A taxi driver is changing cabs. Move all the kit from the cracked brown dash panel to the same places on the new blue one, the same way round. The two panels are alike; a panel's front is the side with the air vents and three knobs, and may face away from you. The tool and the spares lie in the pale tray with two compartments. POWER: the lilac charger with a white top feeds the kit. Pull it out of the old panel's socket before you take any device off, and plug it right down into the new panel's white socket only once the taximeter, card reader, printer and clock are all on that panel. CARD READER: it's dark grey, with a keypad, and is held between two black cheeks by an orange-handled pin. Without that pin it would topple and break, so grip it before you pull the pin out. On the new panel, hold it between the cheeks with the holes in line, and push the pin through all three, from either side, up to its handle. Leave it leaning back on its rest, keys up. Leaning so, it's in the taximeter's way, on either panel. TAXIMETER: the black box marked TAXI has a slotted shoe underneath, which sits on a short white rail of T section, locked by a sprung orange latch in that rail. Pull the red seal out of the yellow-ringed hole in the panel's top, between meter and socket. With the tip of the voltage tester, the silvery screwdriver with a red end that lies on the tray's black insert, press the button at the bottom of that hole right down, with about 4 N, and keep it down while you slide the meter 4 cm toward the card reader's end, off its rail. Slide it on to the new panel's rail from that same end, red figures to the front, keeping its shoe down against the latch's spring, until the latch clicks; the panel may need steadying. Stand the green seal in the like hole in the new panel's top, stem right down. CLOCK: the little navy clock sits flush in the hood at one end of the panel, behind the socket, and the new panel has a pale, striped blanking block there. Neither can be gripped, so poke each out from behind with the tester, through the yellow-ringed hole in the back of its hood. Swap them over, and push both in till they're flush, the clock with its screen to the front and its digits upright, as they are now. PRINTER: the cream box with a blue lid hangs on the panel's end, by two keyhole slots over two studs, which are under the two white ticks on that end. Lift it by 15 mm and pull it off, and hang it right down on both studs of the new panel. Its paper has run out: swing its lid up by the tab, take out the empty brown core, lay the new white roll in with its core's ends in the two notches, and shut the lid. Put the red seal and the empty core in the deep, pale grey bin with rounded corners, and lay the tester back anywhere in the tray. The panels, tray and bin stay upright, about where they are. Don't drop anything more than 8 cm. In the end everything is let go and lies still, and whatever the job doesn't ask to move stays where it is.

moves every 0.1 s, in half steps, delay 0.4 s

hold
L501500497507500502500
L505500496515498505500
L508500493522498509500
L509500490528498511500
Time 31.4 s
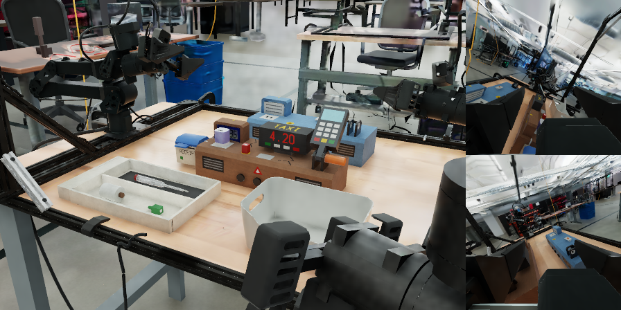C523 R577559470434500575571532563080 L476546510588479457452454425080

L510500488535500513500
L513504484542502514500
L517504483546504515500
L518506480553506516500
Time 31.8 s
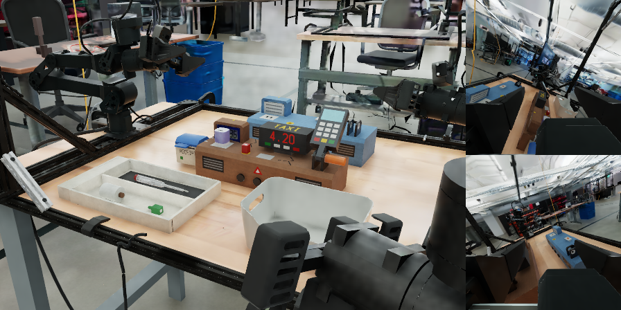C523 R577559470434500575571532563080 L477547509589488456455461420080

L519510478558510517500
L521512475560514518500
L522516473563518519500
L523518470567524519500
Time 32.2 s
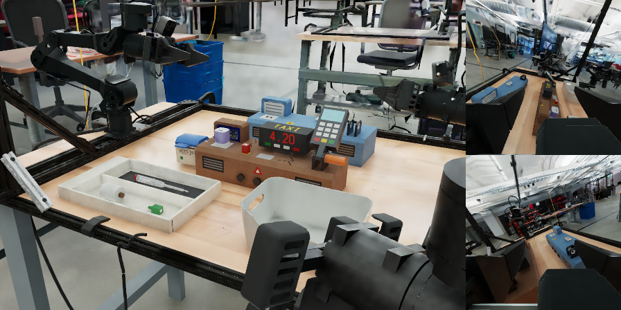C523 R577559470434500575571532563080 L480547506588511454456482412080

L523522470567528519500
L522526468567534519500
L520530467565538520500
L520534467565542520500
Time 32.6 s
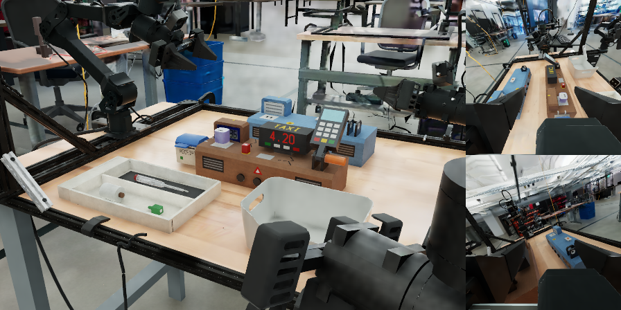C523 R577559470434500575571532563080 L484550501580542456447514416080

L517536466563544521500
L515538466560546522500
L512540470556548524500
L509542473552548525500
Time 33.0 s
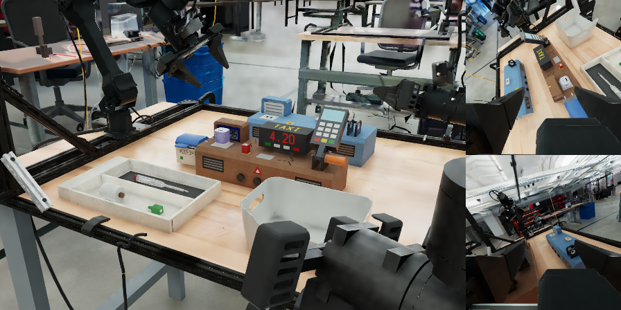C523 R577559470434500575571532563080 L489557494561572466425538446080

L506540472548548525500
L503540475543546524500
L502540478538544522500
L502536482534540521500
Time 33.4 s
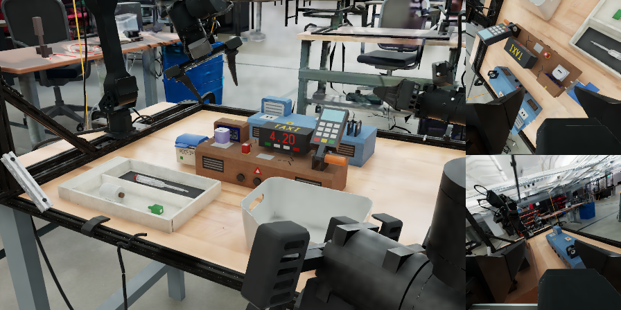C523 R577559470434500575571532563080 L492565488538591483408537490080

L501532485527536520500
L498528488522530519500
L499522492518524514500
L500516494514518510500
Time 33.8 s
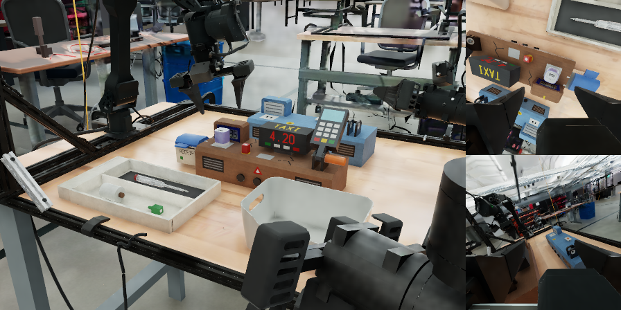C523 R577559470434500575571532563080 L493573483520598501406519529080

L500508496507510506500
hold
hold
hold
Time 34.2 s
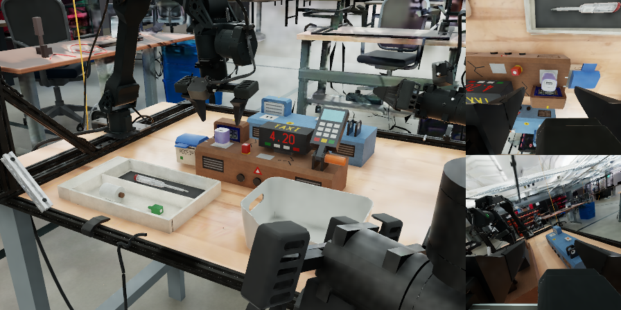C523 R577559470434500575571532563080 L493578481509599513413502549080

hold
hold
L500512504500500500470
L501524508501500497470
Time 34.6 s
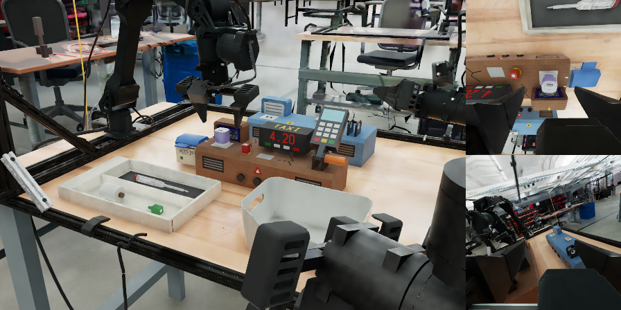C523 R577559470434500575571532563080 L493579480508599515414499551080

L501524508501500497481
L502524506
L504526505
L504528505
L501520504
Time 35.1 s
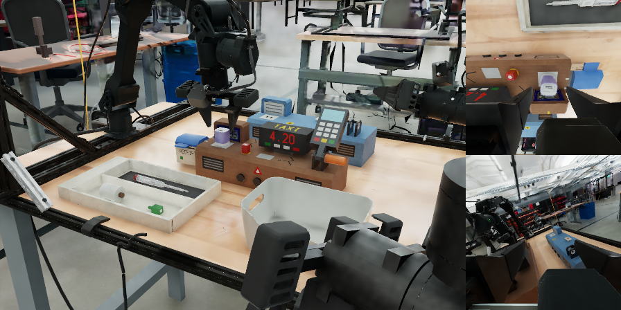C523 R577559470434500575571532563080 L492582481508599515414499551052

L501510502
L500506500
L501506502
L501506502500500500460
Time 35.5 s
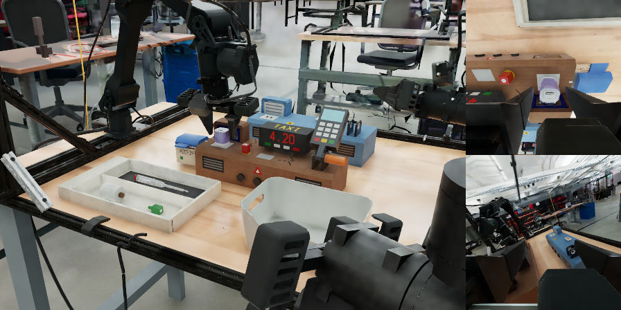C523 R577559470434500575571531563080 L493587482509598515414500551050

L500502500500500500460
L500500500500500500463
L500500500500500500471
L500500500500500500471
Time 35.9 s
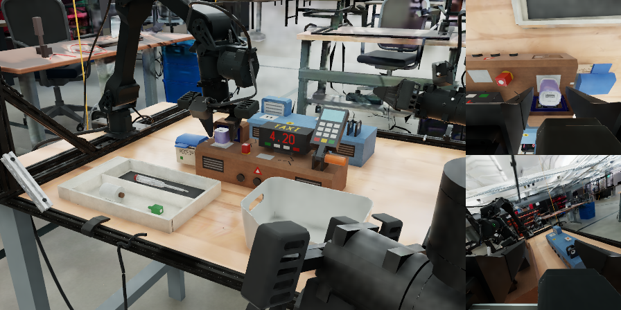C523 R577559470434500575571531563080 L493588482509598515414500551044

L500500500500500500471
L500488500
L500476500
L500470500
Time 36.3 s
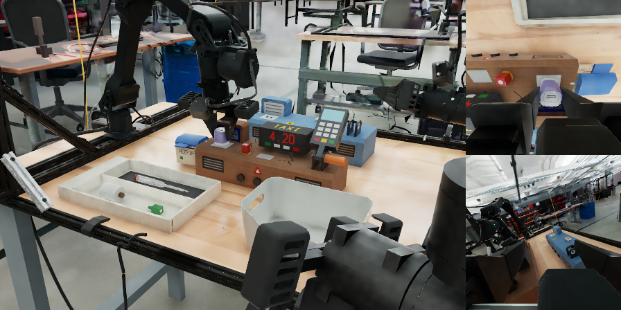C523 R577559470434500575571531563080 L493588482509598515414500551029

L500468500
L500470500
L498470501
L497470499
L497470499
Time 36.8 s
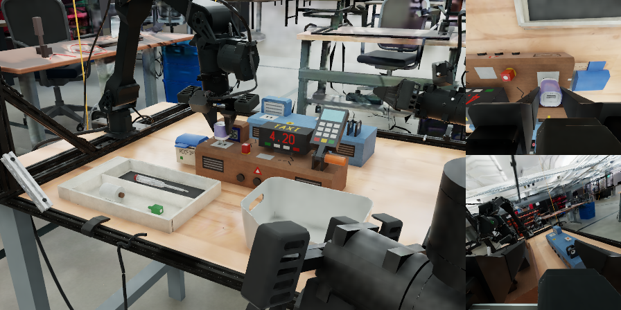C523 R577559470434500575571531563080 L493584482509598515414500551029

L497470499
L497470499
L497468499
L497472499
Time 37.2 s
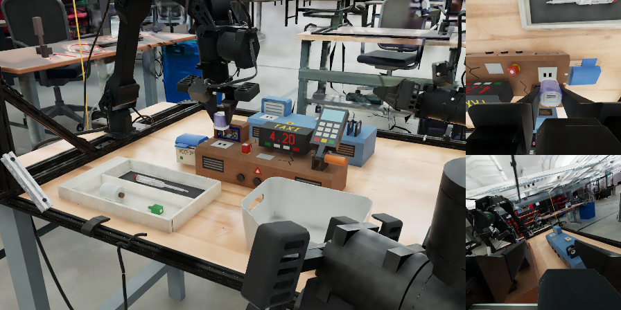C523 R577559470434500575571531563080 L493578482509598515414500551029

L499486498
hold
hold
hold
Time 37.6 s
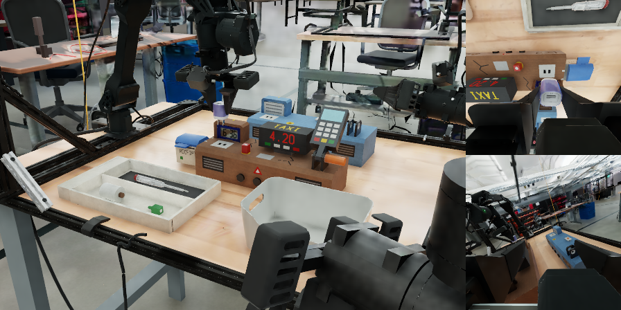C523 R577559470434500575571531563080 L493572482509598515414500551029

hold
L511470507492494495490
L527414520476482481490
L530396527469480475490
L515440516482488486490
L501486504
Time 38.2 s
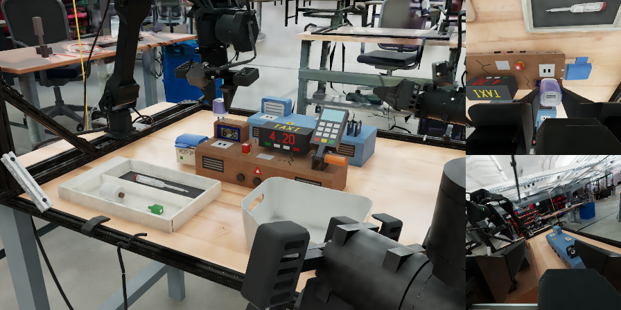C523 R577559470434500575571531563080 L493570482509598515414501551029

hold
hold
hold
hold
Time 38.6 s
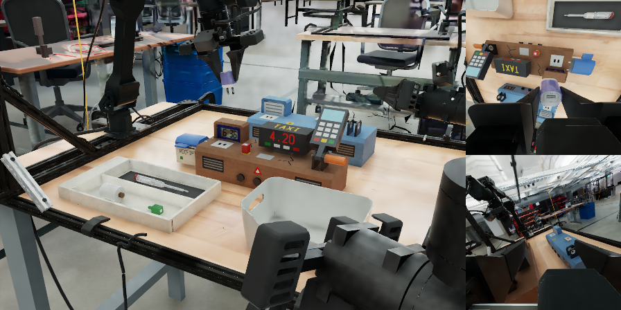C523 R577559470434500575571531563080 L497556485520598502410517541029

L501504504
L503518518498498507490
L505534537495494515490
L506550555491492521490
L503562570488488524490
L494572581481486529490
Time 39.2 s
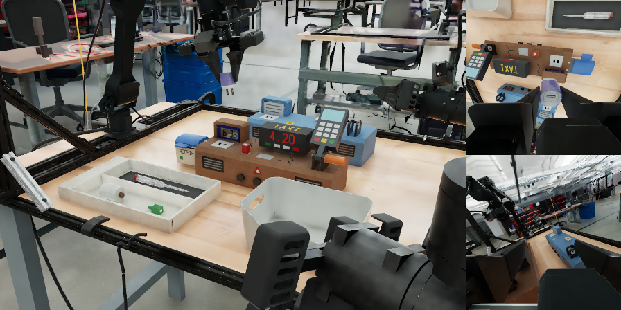C523 R577559470434500575571531563080 L497557486519598502410516540029

L484576587475482529490
L472578590468480527490
L462576587464476522490
L452572578460474517490
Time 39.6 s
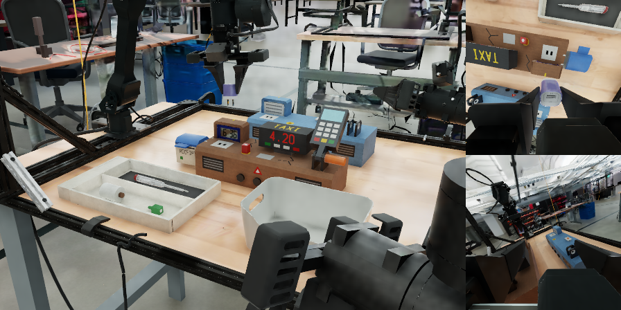C523 R577559470434500575571531563080 L498567498504600496406505533029

L446566565455472511490
L441558552453470505490
L443546543455468500490
L447536529459468494490
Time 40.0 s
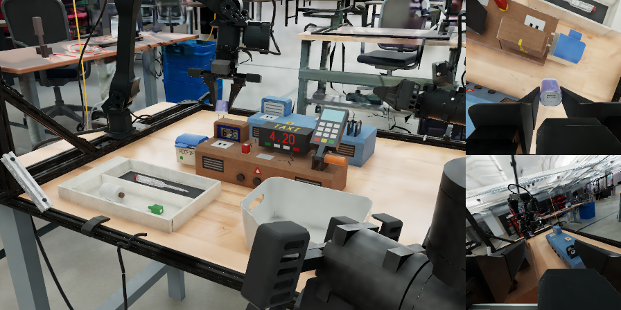C523 R577559470434500575571531563080 L491582516489595472402494518029

L451528518464468490490
L459522509470470490490
L470516505475474490490
L479510501482482492490
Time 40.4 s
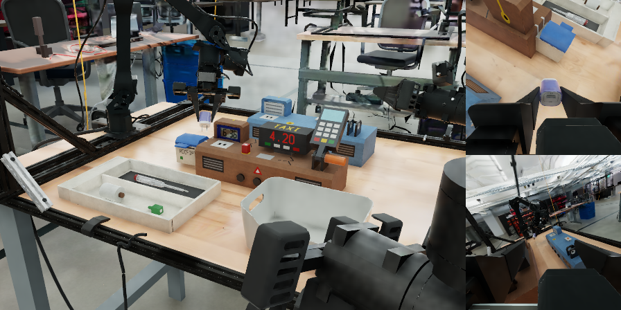C523 R577559470434500575571531563080 L479593527496581442400493498029

L487504499489490493490
L496502500497496497490
hold
hold
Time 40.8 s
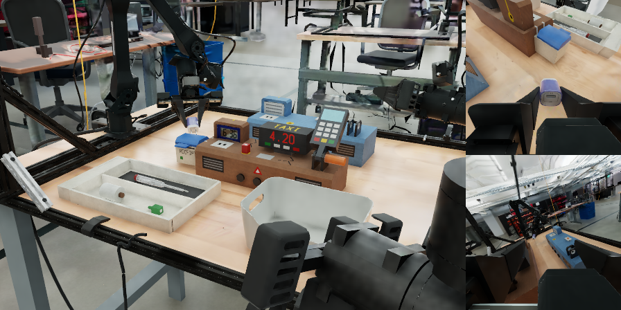C523 R577559470434500575571531563080 L472597529514568428402498479029

hold
hold
L498512501
L500524500497498499490
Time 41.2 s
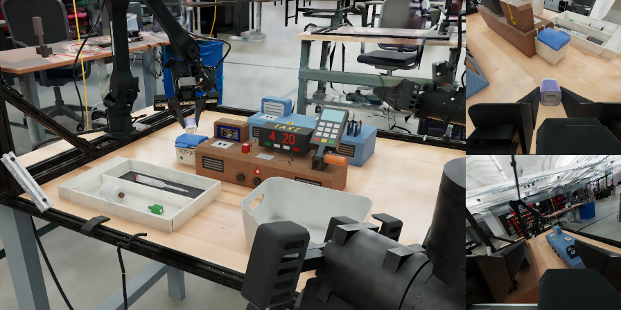C523 R577559470434500575571531563080 L471597528518565426403500476029

L500530500
L500530500
L500520500
L499512498
L499506498
L500508500
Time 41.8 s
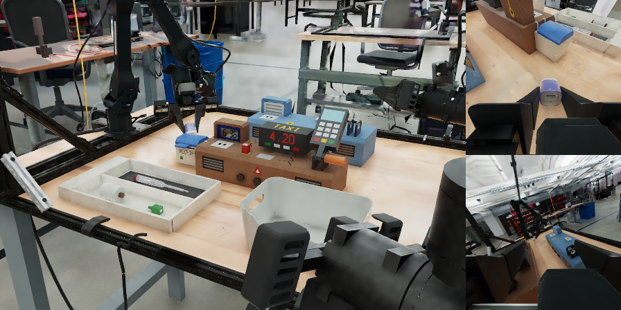C523 R577559470434500575571531563080 L471602529519564426403500475029

L500504500499500498521
L497502499499500498521
L499500498500500500519
hold
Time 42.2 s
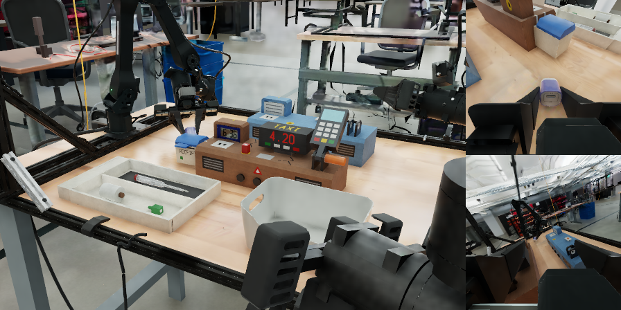C523 R577559470434500575571531563080 L471604529519565426403500475029

hold
hold
hold
L497492510
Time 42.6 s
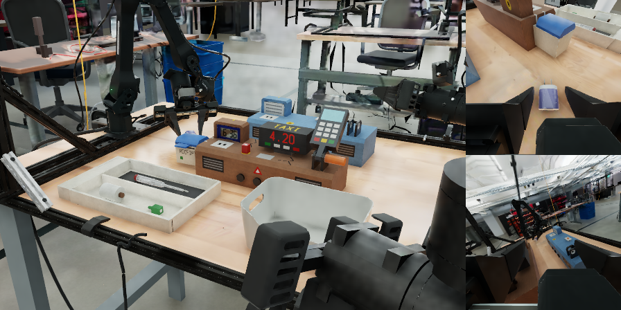C523 R577559470434500575571531563080 L470605528519564426403500475049

L494484519
L494480524
L496488512
L496488512500500500530
L496484517500500500530
